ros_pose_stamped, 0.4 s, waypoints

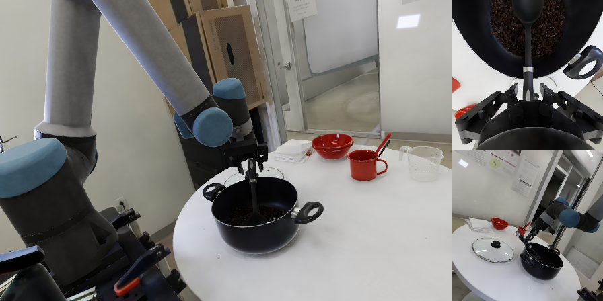R 498 35 139, 22 22 -95, -70 71 0, 52. Camera 62 -522 467, 51 79 -33, 77 -60 -24
pose: {position: {x: 0.4978, y: 0.0353, z: 0.1387}, orientation: {x: -0.374, y: 0.914, z: 0.061, w: 0.143}}
gripper: {position: 0.0524}

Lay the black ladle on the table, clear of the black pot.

pose: {position: {x: 0.4994, y: 0.0354, z: 0.1366}, orientation: {x: -0.374, y: 0.914, z: 0.061, w: 0.143}}
gripper: {position: 0.0329}
